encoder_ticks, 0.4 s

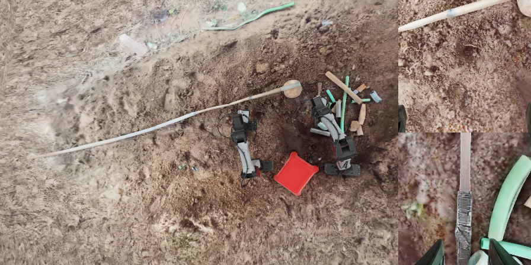R joints 22 107 78 -47 5 25, 375 -128 106, 26 2 -97, -5 -100 -3, 37. L joints 12 76 97 -83 7 12, 275 301 338, 48 -2 -88, -4 -100 0, 98. Camera 2 -2 1916, 12 36 -92, 4 -93 -36
2298,3261,2939,1508,2102,2329,37,2181,2918,3157,1099,2125,2186,98

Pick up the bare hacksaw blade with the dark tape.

2302,3310,2912,1578,2120,2355,36,2181,2918,3157,1099,2125,2186,98
